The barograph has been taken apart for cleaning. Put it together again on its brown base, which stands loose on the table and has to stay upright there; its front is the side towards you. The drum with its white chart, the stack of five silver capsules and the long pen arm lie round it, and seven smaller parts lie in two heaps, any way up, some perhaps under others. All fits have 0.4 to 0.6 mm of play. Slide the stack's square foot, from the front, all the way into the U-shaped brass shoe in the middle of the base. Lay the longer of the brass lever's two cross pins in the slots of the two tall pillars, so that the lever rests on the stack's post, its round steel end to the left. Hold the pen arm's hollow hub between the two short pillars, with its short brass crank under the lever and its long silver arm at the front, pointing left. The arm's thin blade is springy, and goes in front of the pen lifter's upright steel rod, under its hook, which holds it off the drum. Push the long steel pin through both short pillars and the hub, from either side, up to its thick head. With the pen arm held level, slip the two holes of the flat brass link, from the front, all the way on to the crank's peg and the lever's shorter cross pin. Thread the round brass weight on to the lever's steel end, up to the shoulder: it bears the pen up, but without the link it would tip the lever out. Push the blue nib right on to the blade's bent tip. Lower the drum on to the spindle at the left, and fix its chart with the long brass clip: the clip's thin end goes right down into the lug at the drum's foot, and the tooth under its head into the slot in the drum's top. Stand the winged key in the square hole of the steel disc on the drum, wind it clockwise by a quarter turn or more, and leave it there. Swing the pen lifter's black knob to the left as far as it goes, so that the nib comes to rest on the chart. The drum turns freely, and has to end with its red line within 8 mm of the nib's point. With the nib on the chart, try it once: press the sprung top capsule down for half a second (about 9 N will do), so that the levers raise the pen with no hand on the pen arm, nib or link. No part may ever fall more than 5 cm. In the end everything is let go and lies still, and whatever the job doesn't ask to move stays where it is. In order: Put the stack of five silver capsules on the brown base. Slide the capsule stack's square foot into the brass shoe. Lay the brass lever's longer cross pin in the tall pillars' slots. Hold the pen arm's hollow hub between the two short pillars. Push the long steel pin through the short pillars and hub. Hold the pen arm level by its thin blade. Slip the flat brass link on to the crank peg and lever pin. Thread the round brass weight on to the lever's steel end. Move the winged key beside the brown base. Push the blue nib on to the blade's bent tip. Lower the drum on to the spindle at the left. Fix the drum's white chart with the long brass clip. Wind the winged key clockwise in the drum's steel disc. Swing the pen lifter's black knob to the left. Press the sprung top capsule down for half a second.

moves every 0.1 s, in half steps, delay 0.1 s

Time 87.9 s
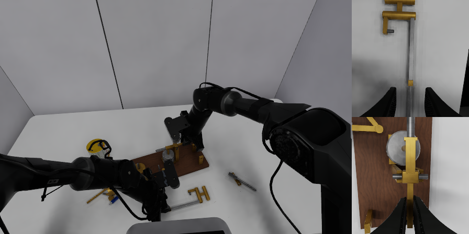C543 R504637361476596513467480592006 L489648312541591510526499403029

R508500503483504491495
R504502500484504495495
R500504498488504497495
R500508500494502500495
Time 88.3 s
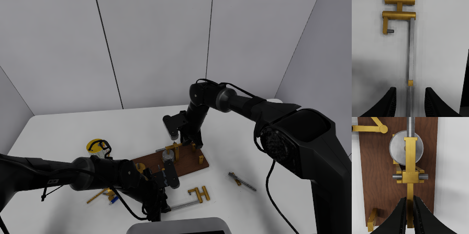C543 R504638361480598504467489594006 L489648312541591510526499403029

R500512502
R500510502500500502495
R498508502
R498506500
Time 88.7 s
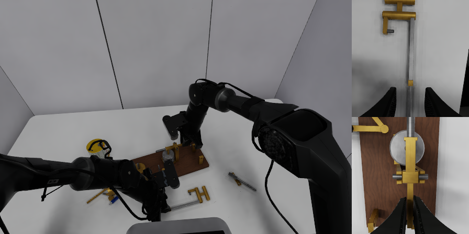C543 R504638361480598503467490594006 L489648312541591510526499403029

R498506500
R498508500
R498508500
R498506502
R498506500
R498506500
R498506502
R498506502
R498504500 L510520507
R496504498 L521538512502500498500
R496504498500500500514 L523546512
R498504498500500500509 L521542512
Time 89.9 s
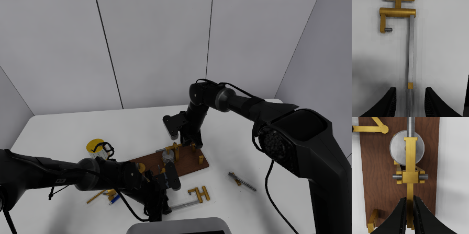C543 R504638361479598503467490594007 L490652312540591509525499403029

R504476506504500500505 L517534511
R507440511508502501500 L513528509
R509414519511508509500 L508518505
R510400523515514517500 L504510502
